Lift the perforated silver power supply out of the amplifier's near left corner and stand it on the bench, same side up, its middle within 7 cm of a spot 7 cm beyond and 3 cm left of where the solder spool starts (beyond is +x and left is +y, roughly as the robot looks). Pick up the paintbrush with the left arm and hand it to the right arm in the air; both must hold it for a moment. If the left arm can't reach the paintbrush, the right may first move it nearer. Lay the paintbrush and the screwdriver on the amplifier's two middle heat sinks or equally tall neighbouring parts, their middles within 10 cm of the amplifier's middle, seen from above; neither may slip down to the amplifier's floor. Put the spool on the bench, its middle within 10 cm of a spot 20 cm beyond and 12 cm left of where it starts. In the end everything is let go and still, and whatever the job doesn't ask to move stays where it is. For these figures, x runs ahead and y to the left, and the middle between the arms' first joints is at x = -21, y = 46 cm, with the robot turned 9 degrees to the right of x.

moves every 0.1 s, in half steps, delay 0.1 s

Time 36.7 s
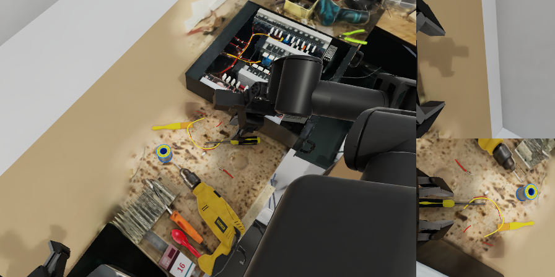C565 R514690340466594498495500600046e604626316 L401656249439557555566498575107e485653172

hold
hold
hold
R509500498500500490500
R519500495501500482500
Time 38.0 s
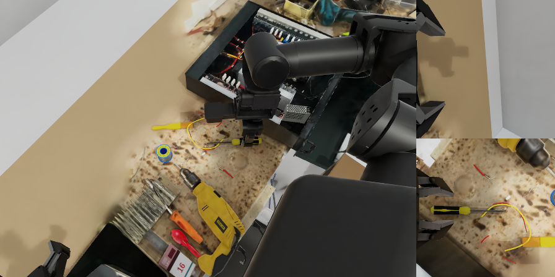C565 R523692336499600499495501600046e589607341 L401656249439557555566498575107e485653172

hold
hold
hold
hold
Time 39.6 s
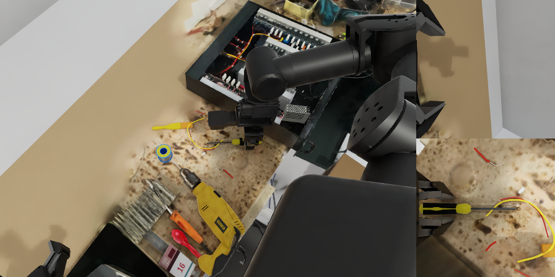C565 R525703337500600500495500600036e588606341 L401656249439557555566498575107e485653172

R497500500500500500480
R500500500500500500479
R500500500500500500479
R500476500
R500452500
R495410507
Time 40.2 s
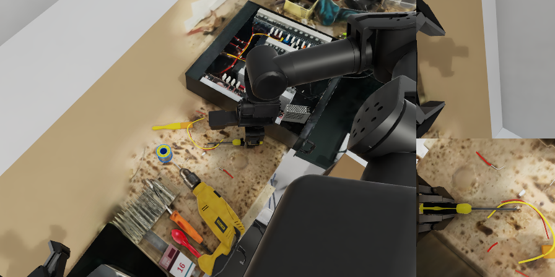C565 R526702336501600499495501600022e588606342 L401656249439557555566498575107e485653172

R495382507
R495372519
R499374524
R521408555504508502490
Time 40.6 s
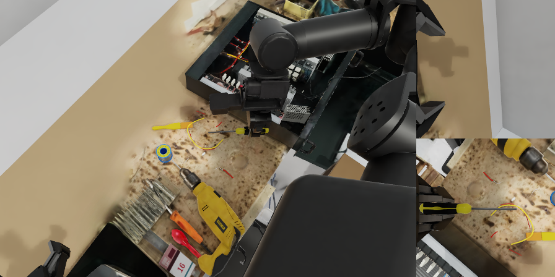C565 R527678336501600498496502600022e591591344 L401656249439557555566498575107e485653172

R539440584504514502490
R565474604504516499490
R575498609503518497490
R584508615502520496490e512440480
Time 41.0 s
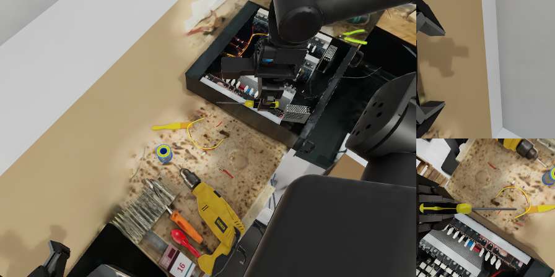C565 R535668353499600499505501600022e595566343 L401656249439557555566498575107e485653172

R579508614500522497490
R576508614502522499490
R574508615502520499490
R576508611502520499490
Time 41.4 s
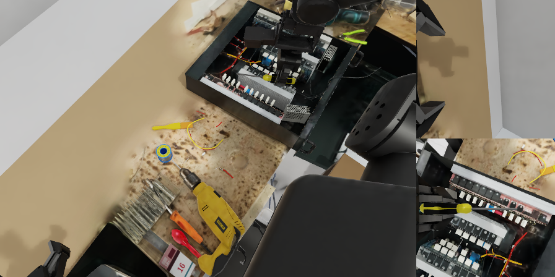C565 R550669375500600499518501598022e596559341 L401656249439557555566498575107e485653172

R574508612502520499490
R567510600502520499490
R558510592502518499490
R543514576501514502490
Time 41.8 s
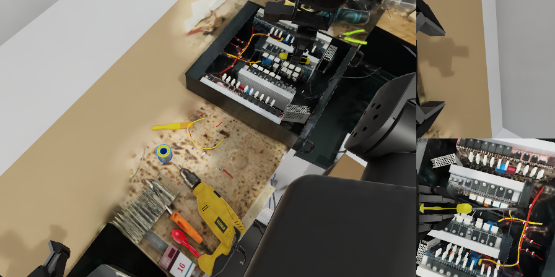C565 R564671396501600500531500595022e596564342 L401656249439557555566498575107e485653172

R534518562501514502490
R525532541500510500490
R515542529
R503540510
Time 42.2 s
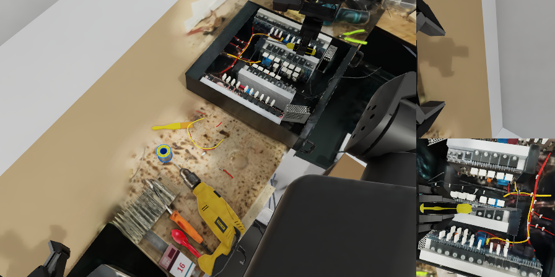C565 R571676408501600500537499593022e594573344 L401656249439557555566498575107e485653172

R498530504
R497514503
R498504501
hold
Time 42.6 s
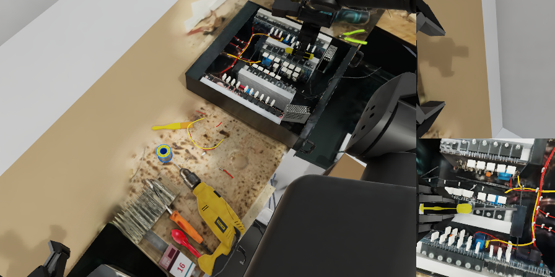C565 R571681408501600500537500593022e594579344 L401656249439557555566498575107e485653172

hold
R500500500501500502516
R500500500501500502516
R503500500500500500514
R500502497499500498505
